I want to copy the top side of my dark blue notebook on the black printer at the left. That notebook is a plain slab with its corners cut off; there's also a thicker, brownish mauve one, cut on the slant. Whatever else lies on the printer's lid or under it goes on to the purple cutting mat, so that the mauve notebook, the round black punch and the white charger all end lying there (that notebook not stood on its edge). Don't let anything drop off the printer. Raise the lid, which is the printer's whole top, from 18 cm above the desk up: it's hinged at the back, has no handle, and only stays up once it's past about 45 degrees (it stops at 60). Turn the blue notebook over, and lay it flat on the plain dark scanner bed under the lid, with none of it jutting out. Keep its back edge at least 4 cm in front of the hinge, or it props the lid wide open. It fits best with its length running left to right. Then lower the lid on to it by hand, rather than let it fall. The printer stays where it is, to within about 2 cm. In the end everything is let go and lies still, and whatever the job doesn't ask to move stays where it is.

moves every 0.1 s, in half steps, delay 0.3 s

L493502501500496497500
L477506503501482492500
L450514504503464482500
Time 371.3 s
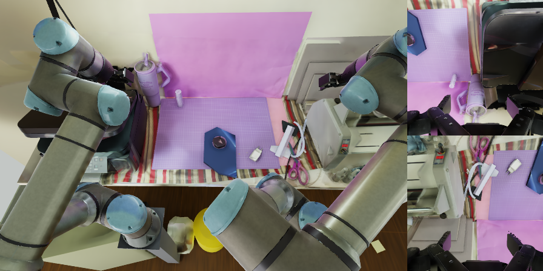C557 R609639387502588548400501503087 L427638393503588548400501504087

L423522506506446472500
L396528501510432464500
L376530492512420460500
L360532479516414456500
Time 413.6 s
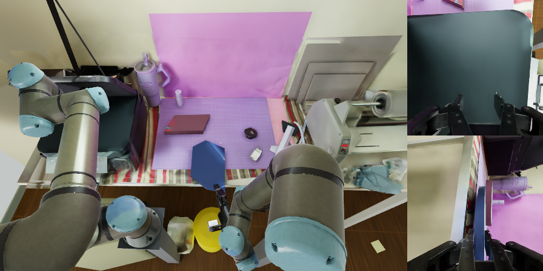C557 R512734338470519593494402518017 L380682382500598521502521402052

R502468499511500504484
R500480500
R500492500
hold
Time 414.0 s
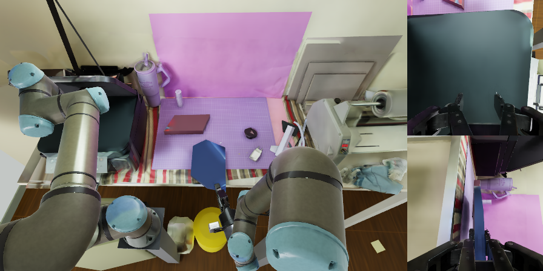C557 R513728338469510595497400509016 L380682382500598521502521402052

hold
R497498503
R484494505499498498490
R466488512497496497490
R447480520496494495490
R433472528496492495490
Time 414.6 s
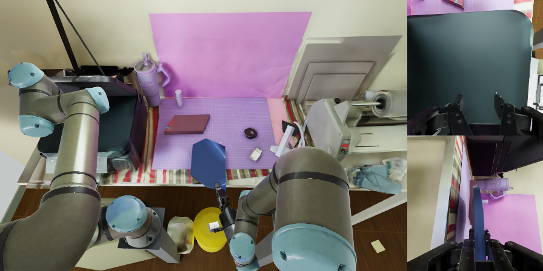C557 R511727338469509594496400509016 L380682382500598521502521402052

R424462536495490494490
R417450541493488495490
R415438545492488493490
R418428548491486495490
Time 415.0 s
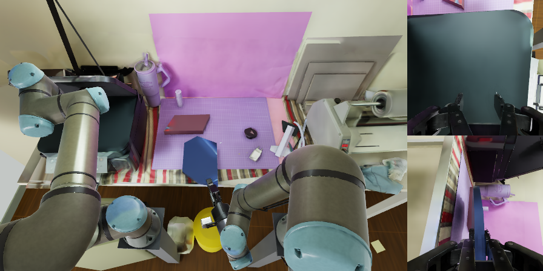C557 R501723342465513593493401511016 L380682382500598521502521402052

R424418548491486495490
R432408549491486495490
R443398543491486495490
R456394541489486496490
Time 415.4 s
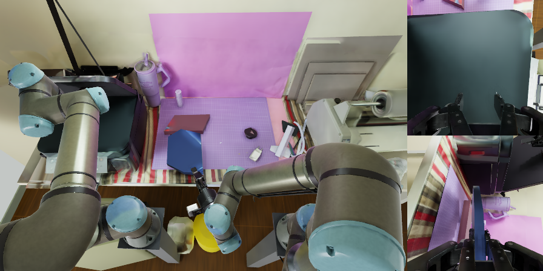C557 R485710351457520588488402516016 L380682382500598521502521402052

R469390532490486498490
R480392526490488498490
R491396517490488498490
R497404512490490498490
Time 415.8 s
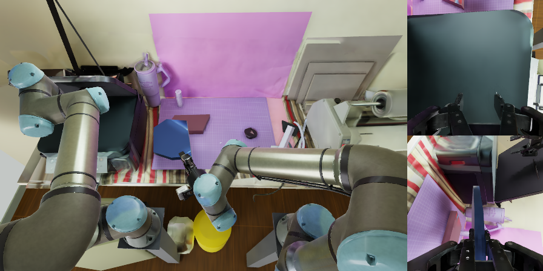C557 R476689358449528582482404522016 L380682382500598521502521402052

R504414505492492499490
R506428501494494499490
R507446499496494501490
R506466501
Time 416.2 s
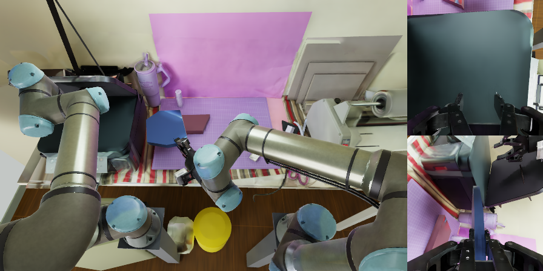C557 R475674360445533577479406526016 L380682382500598521502521402052

R503484500
R500496500
hold
hold
